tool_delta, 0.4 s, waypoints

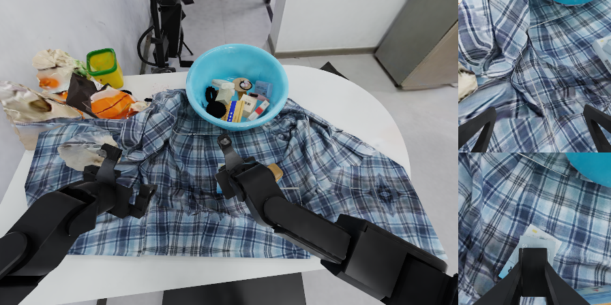R 2 507 228, -28 82 50, 87 0 49, 22. L -221 453 181, 23 74 63, 94 0 -35, 100. Base. Camera 569, 0 87 50, 100 0 0

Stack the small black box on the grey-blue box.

R499501503499499500497 L500500500500500500499 B500500500
